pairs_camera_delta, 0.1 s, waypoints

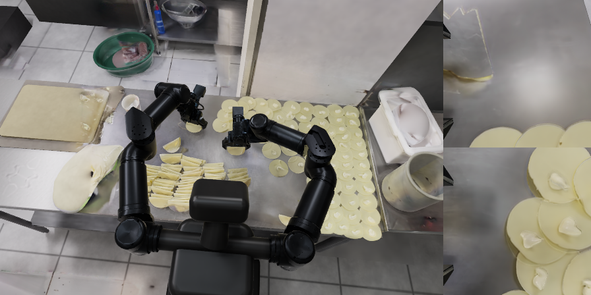R 66 0 1265, -1 37 93, 100 2 0, 85. L -128 -113 1321, 5 31 95, 93 33 -16, 85. Camera 1148, 2 -47 -88

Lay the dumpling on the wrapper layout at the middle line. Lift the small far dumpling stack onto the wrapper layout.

R: position x=+0 y=-4 z=-6 rotation rx=+0.2 ry=-0.1 rz=-0.1 grip=-4 | L: position x=+0 y=-5 z=-6 rotation rx=-0.1 ry=+0.2 rz=-0.1 grip=-4
